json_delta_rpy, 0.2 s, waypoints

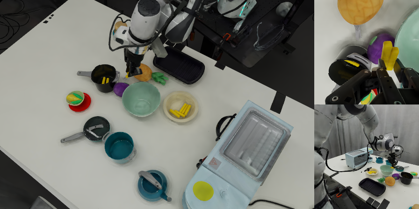R 687 3 157, 20 -17 -96, 31 95 -10, 21. Camera 995 513 981, -31 -34 -89, -74 67 1

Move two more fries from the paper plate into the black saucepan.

{"arm": {"position": {"x": 66.8, "y": -100.5, "z": -25.8}, "rotation": {"roll": 8.8, "pitch": 10.3, "yaw": 8.9}, "grip": 0.00}}
